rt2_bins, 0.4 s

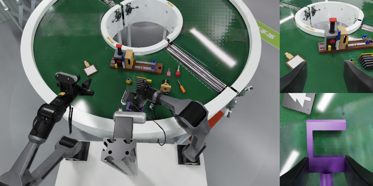R 233 -10 35, 5 19 -98, 96 -26 0, 47. L 255 225 282, 89 -25 -38, -26 -97 2, 51. Camera -145 -39 921, 47 1 -88, 4 -100 1

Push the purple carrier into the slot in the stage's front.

0 128 128 128 128 128 128 243 128 128 128 128 128 128 123
